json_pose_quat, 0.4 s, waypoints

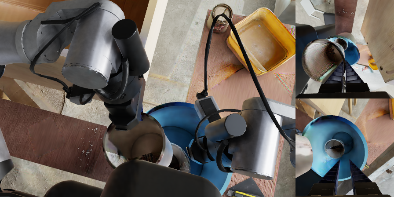R 229 -112 264, 2 19 -98, 54 -83 -15, 31. L 250 52 357, -17 -21 -96, 97 12 -20, 8. Camera 133 2 1083, 22 6 -97, 26 -97 0
{"right": {"position": [0.229, -0.112, 0.264], "rotation": [0.088, -0.955, -0.281, -0.036], "gripper": 0.031}, "left": {"position": [0.250, 0.052, 0.357], "rotation": [0.004, 0.650, 0.747, -0.139], "gripper": 0.008}}

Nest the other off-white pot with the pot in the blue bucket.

{"right": {"position": [0.301, -0.173, 0.278], "rotation": [0.155, -0.949, -0.270, -0.055], "gripper": 0.032}, "left": {"position": [0.236, -0.015, 0.320], "rotation": [-0.032, 0.653, 0.752, -0.091], "gripper": 0.000}}
